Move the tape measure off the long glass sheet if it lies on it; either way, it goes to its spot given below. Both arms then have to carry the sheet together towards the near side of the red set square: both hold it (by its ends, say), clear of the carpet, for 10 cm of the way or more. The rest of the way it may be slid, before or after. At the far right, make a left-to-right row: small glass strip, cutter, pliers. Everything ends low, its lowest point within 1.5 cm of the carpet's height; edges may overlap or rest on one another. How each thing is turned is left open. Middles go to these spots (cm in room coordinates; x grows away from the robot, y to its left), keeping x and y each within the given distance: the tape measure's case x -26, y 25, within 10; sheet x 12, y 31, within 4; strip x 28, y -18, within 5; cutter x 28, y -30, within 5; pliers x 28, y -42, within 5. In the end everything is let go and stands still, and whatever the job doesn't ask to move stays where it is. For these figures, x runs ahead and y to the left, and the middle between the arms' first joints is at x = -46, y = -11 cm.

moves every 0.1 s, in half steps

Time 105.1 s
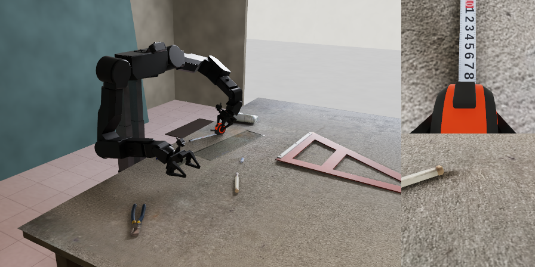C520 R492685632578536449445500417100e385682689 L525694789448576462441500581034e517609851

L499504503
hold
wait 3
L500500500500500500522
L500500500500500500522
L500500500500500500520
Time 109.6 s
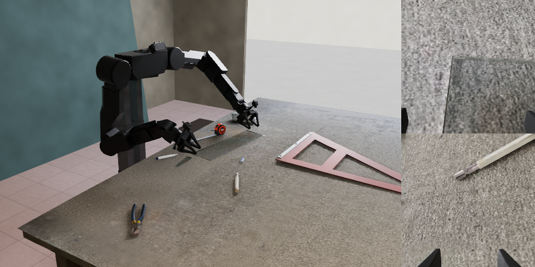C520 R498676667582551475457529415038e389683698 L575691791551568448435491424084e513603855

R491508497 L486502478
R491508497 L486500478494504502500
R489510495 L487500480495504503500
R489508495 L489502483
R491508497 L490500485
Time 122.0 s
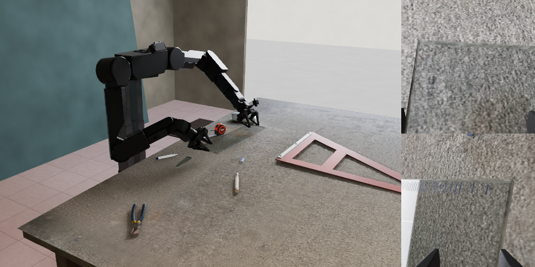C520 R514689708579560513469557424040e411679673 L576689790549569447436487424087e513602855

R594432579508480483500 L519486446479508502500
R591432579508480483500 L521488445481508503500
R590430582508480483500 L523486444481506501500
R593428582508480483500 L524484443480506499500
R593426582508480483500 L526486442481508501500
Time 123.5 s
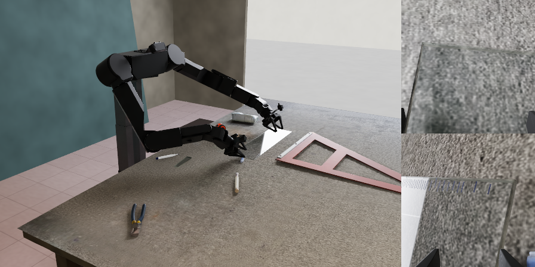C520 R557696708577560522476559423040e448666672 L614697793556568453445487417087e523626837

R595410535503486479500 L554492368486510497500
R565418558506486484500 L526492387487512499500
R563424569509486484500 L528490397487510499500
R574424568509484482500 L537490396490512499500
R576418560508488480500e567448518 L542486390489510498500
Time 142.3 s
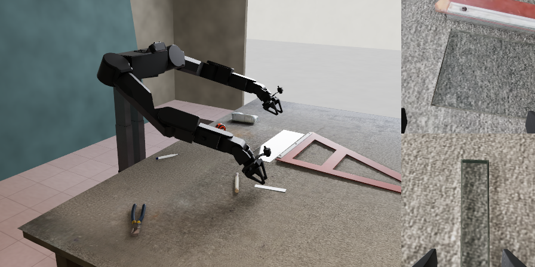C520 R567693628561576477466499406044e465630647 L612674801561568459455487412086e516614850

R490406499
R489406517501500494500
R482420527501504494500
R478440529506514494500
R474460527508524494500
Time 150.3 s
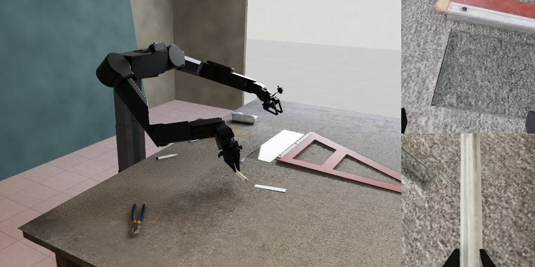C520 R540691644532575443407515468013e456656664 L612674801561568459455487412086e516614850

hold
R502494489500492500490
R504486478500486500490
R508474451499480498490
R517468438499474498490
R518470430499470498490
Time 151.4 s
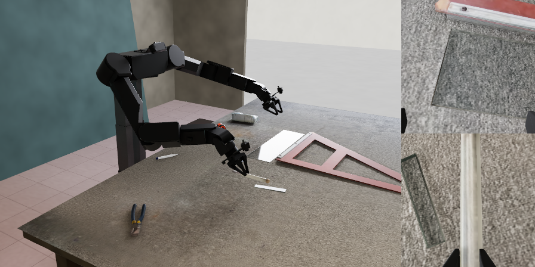C520 R548684622557574465435515426013e446645641 L612674801561568459455487412086e516614850

R501524425502484503490
R498530425502486503490
R502534434504486502490
R499540441504486502490
R496546447503490505490
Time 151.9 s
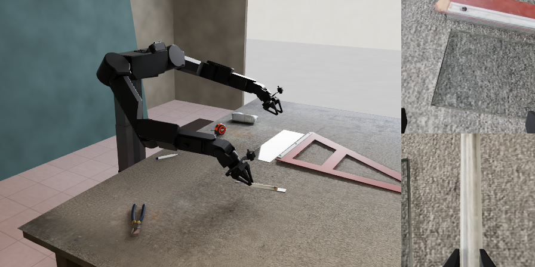C520 R551689612564573477451516414013e446640636 L612674801561568459455487412086e516614850

R493548454503492505490
R494542466503496505490
R496540479503498505490
R505534497
R510528508
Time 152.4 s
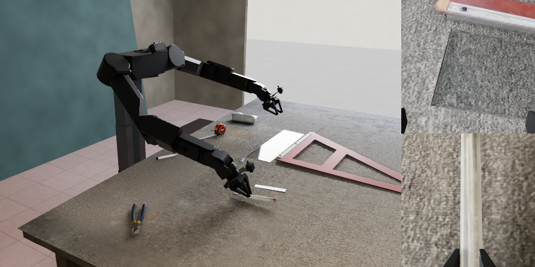C520 R549697602564575481456514411013e449635636 L612674801561568459455487412086e516614850

R513520516
R510516515
R509512513
R509510513
R510508515
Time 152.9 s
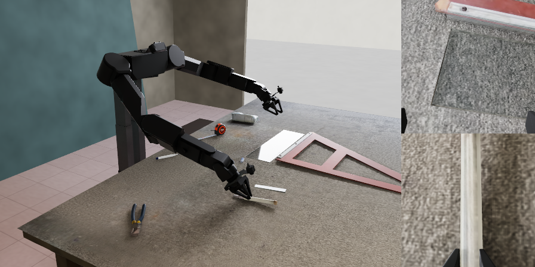C520 R549699602564575481456514411013e451635637 L612674801561568459455487412086e516614850

R510508515
R511508517
R509508518
R509508518
R508508516
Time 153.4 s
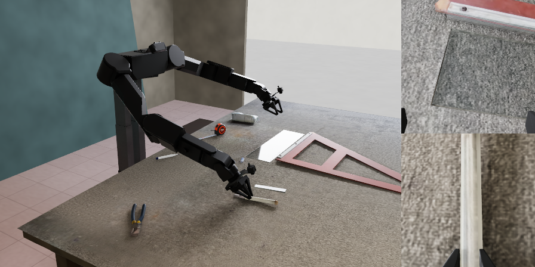C520 R551699603564575481456515411013e452634638 L612674801561568459455487412086e516614850

R503506508
R498506504
R497506502
R498506504
R498506504
R498502501
hold
R500500500500500500522
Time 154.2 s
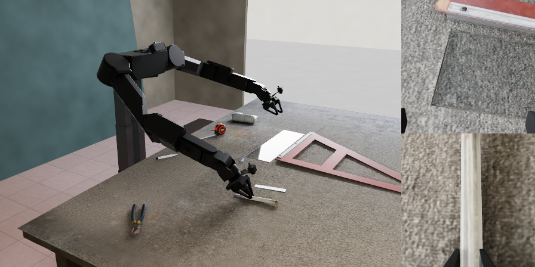C520 R551699604564575482456516412014e453634638 L612674801561568459455487412086e516614850

R501500502500500500522
R501500502500500500518
hold
hold
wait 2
R498490501
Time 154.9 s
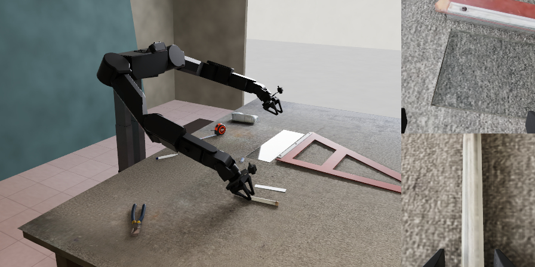C520 R551699604563575481455516412033e452634638 L612674801561568459455487412086e516614850

R497480499
R494456499
R481444486
R465420473
R460398472
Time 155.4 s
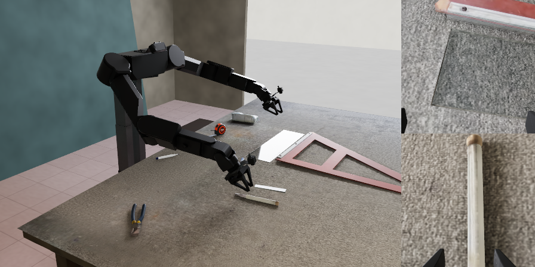C520 R548688605561577482455515412033e445635633 L612674801561568459455487412086e516614850

R446400473498506494504
R426416472499514496504
R391460469501524502510
R369484462501530504508
R361492461500532507512
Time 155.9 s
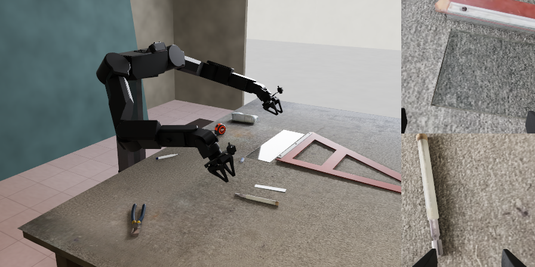C520 R526677598553580472437515424045e425638626 L612674801561568459455487412086e516614850

R361486458499534506508
R367480459498534504512
R364482458499532506508
R361486458498534508512
R359486454498536508508
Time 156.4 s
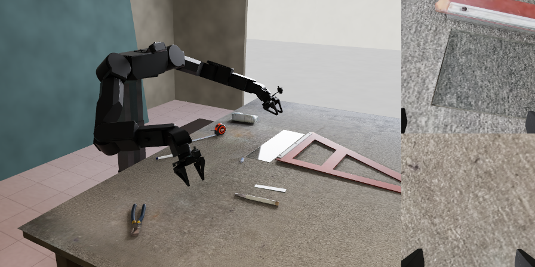C520 R496677591537584461417512446062e406640623 L612674801561568459455487412086e516614850

R363486457498534508512
R360486456498534508508
R359490454498536508512
R359494454498536508508
R375508461498532508506
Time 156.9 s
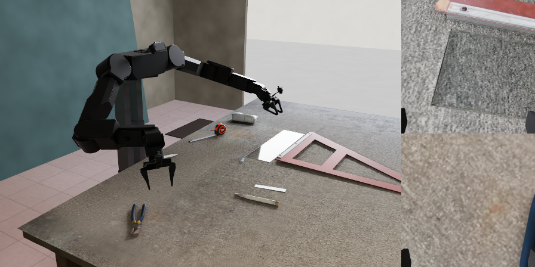C520 R461678581515588454403505478081e386636622 L612674801561568459455487412086e516614850

R390518465498528508500
R416526474500524507500
R428526476499520506500
R445518474498516504500
R451516477501514504500
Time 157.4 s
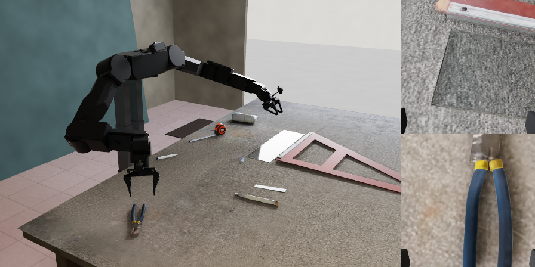C520 R447685578505588453400502493082e379637624 L612674801561568459455487412086e516614850

R469506482499510503500
R477498484497506502500
R482496488
R482496488
R485496488
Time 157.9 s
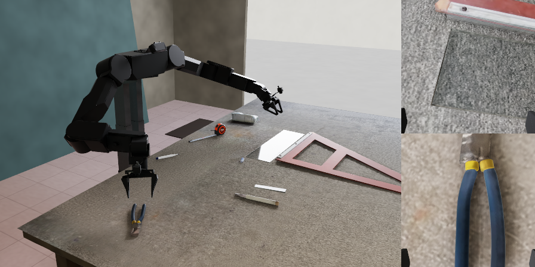C520 R445685578504588453400501495082e379637625 L612674801561568459455487412086e516614850

R485496488
R486496490
R489496491
R492496491
R494496494
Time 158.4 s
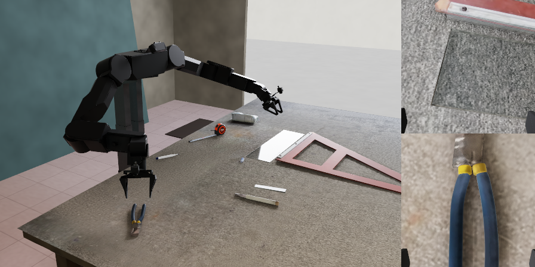C520 R444685577502588453400501496082e378637625 L612674801561568459455487412086e516614850

R498498497
hold
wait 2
R498524497
R496542493500498500500
R498548504506498501500
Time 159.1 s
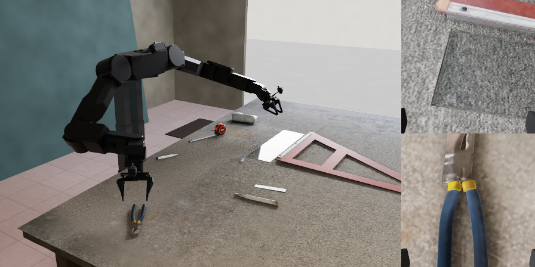C520 R441687573501586450400499496082e377638625 L612674801561568459455487412086e516614850

R509552518509498499500
R516544516507498496500
R511544517508500497500
R511538517506500498500
R514532514
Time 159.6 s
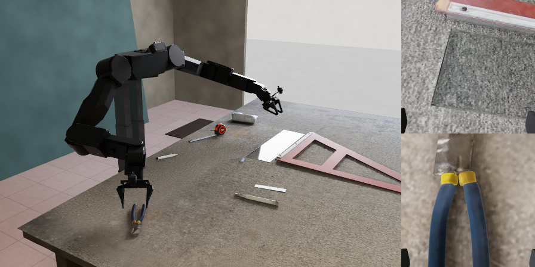C520 R441694573501587450400499495082e377642628 L612674801561568459455487412086e516614850

R513526516506500498500
R514526517506500498500
R516528516505498497500
R517532518505498497500
R513532520508500497500
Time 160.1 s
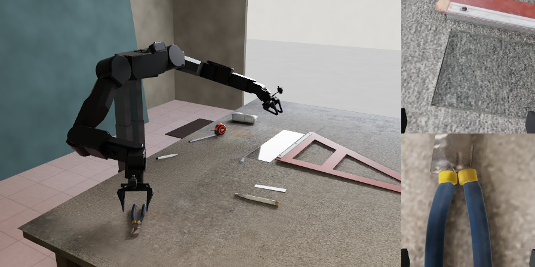C520 R441697572501587450400499495082e378644629 L612674801561568459455487412086e516614850

R513524520508498497500
R514516517505498497500
R513512516
R516512516
R516512516
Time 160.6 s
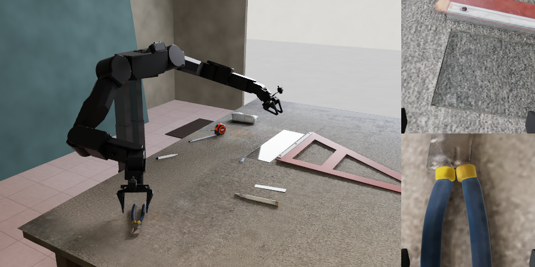C520 R441698573501587451400499495082e378644629 L612674801561568459455487412086e516614850

R516512516
R514510514
R508504509
R505502504
R504500502
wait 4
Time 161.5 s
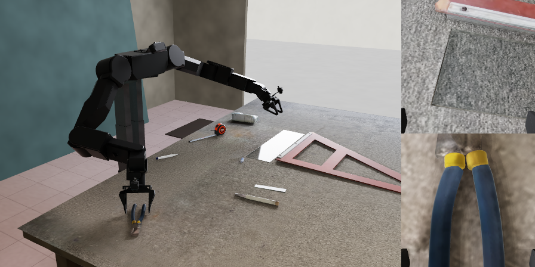C520 R442700574502588453400500495082e379645630 L612674801561568459455487412086e516614850

R501500502500500500460
R500500500500500500460
R500500500500500500460
R500500500500500500460
R500500500500500500460
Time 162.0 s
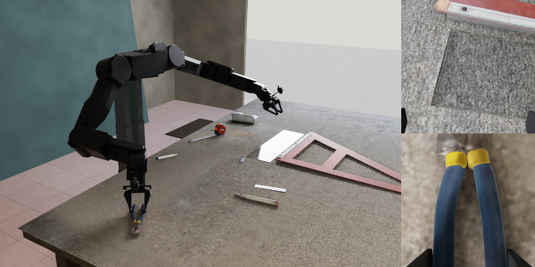C520 R443700575503588453400500494049e379645630 L612674801561568459455487412086e516614850

R500500500500500500460
R499486498
R500474500
R498448497
R499422491
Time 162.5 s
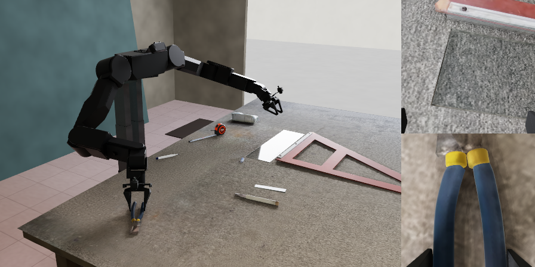C520 R442698578501590457400500496049e378644629 L612674801561568459455487412086e516614850

R501428480490496499490
R509442470486496497490
R508466480492498498490
R504472485494500499490
R506472484493498497490
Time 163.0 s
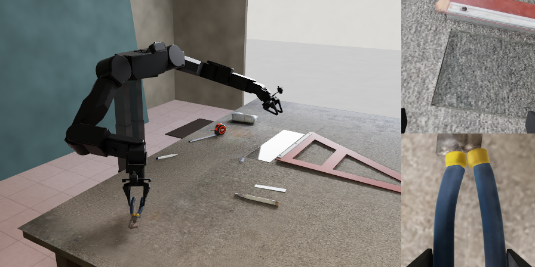C520 R442694577502590456400500495049e377641627 L612674801561568459455487412086e516614850

R505472482492498498490
R502476484494500499490
R499482488
R498492494
hold
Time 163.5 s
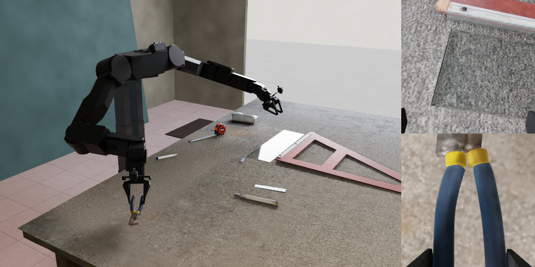C520 R442690575502588453400500495049e378639626 L612674801561568459455487412086e516614850

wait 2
R518496502500494500490
R537490504500488500490
R571478506498478501490
R591472507499474498490
R618480511501468497490
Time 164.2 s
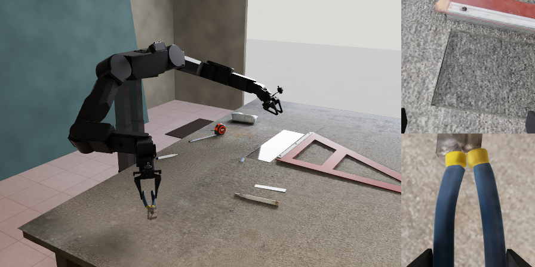C520 R456684575511588453403500478049e385637623 L612674801561568459455487412086e516614850

R633494515502464499490
R643510523504462502490
R640516522504464502490
R635516516504466502490
R636514513503466501490
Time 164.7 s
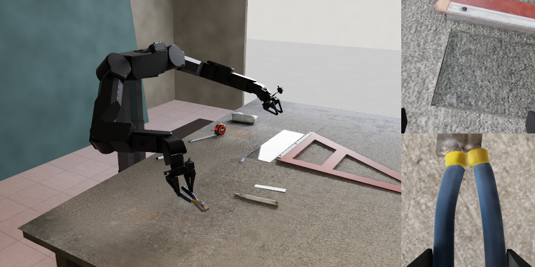C520 R490683580527588460417500444049e405636621 L612674801561568459455487412086e516614850

R636518513503466501490
R633526515504468502490
R613542511505472504490
R598556509505476504490
R567562503505482504490
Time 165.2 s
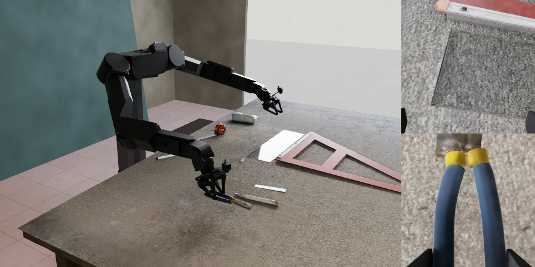C520 R519688582539587470439500421049e429633624 L612674801561568459455487412086e516614850

R547560502503488505490
R532548501503494505490
R528538503503496505490
R526528507
R523524509
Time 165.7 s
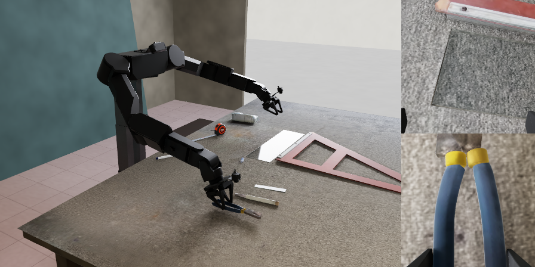C520 R526696582539588473444500417049e440630627 L612674801561568459455487412086e516614850

R516520509
R511518509
R511510509
R512508511
R516504513
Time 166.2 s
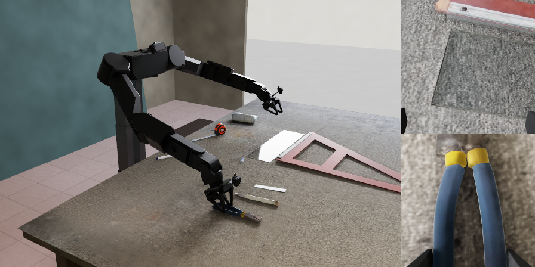C520 R526700581538588473443499418049e443630629 L612674801561568459455487412086e516614850

R516502513
R516502513
R514502514
R512502514
R508502509
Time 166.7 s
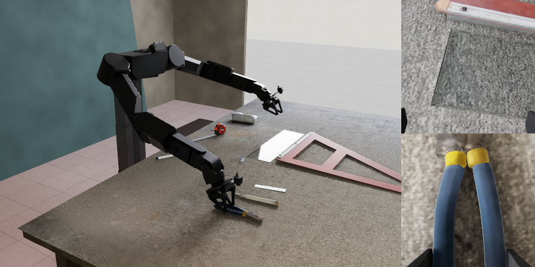C520 R528700582538588473443500418049e444630629 L612674801561568459455487412086e516614850

R502502503
hold
hold
R501502502500500500522
R501502502500500500522
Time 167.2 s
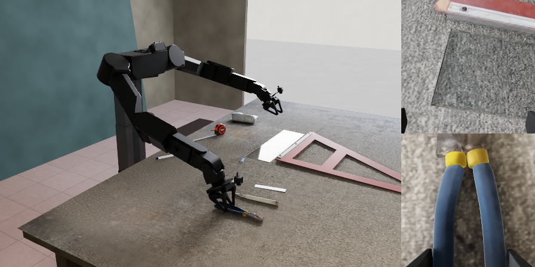C520 R528699583539588473444500417058e445630630 L612674801561568459455487412086e516614850

R501502502500500500521
R496504501
R492506498
R494506499
R494506499
R485484503
R481462508
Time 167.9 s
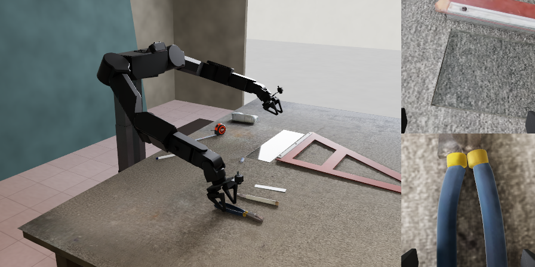C520 R528697584537589473443499418070e442630629 L612674801561568459455487412086e516614850

R468430521499496496500
R448422530
R434424542498494494500
R435424553500494493500
R448438552500494493500
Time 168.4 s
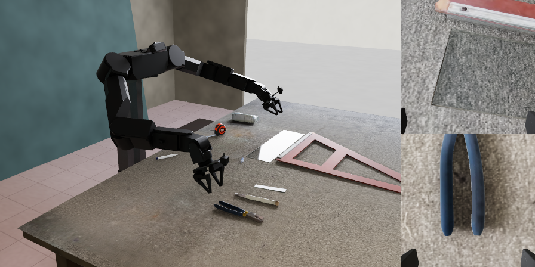C520 R515683590535589473442498419070e423633622 L612674801561568459455487412086e516614850

R461450543500494493500
R477472523499496496500
R487486506
R491496497
R489498495
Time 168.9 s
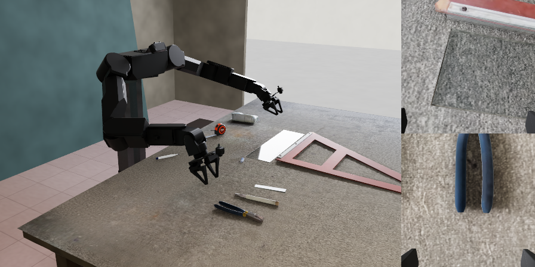C520 R511677596539588473444499417070e416633620 L612674801561568459455487412086e516614850

R489498495
R489500495
R493500497
hold
hold
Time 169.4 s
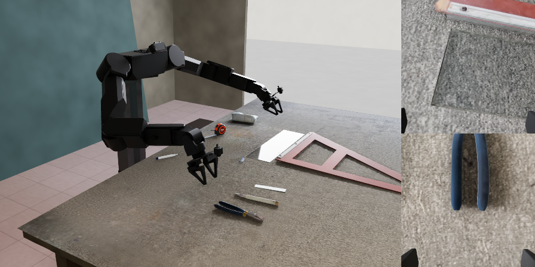C520 R510677595539588473444499417070e415633620 L612674801561568459455487412086e516614850

hold
hold
hold
hold
hold
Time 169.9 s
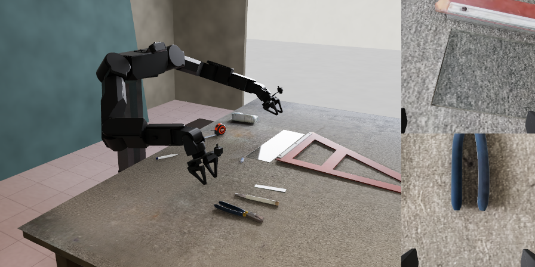C520 R510677595539588473444499417070e415633620 L612674801561568459455487412086e516614850

hold
hold
hold
hold
hold
